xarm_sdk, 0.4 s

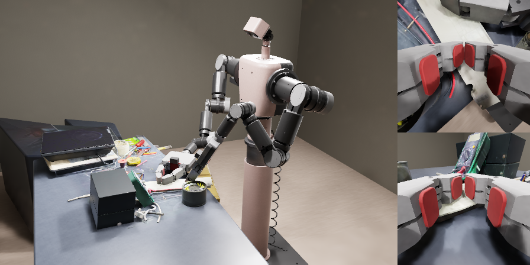R 572 138 37, 67 74 -6, 74 -67 -3, 14. L 454 181 31, 38 -34 -86, -67 -74 0, 13. Camera 956 1674 845, -32 -88 -34, -94 35 0
right.set_servo_cartesian([572.2, 138.4, 37.5, -152.0, -86.1, 20.0])
right.set_gripper_position(112)
left.set_servo_cartesian([453.8, 180.8, 30.9, -179.8, -30.6, -42.0])
left.set_gripper_position(103)

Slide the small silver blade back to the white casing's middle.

right.set_servo_cartesian([572.6, 138.3, 36.6, -152.6, -85.8, 20.3])
right.set_gripper_position(90)
left.set_servo_cartesian([453.6, 181.1, 30.9, -179.8, -30.6, -42.0])
left.set_gripper_position(105)
